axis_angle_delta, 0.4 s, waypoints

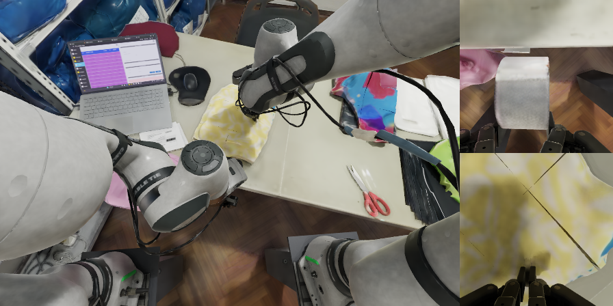R 498 -152 82, 0 0 -100, 45 -89 0, 9. L 192 14 62, -3 -3 -100, -33 -94 4, 50. Camera 71 -3 717, 41 -6 -91, -7 -100 3

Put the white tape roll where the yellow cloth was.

right position: -0.2 0.0 0.4; rotation: -0.99 0.03 -0.14 0.5; gripper: 0.0
left position: 0.2 2.4 2.0; rotation: 0.67 -0.56 -0.48 2.8; gripper: 1.0
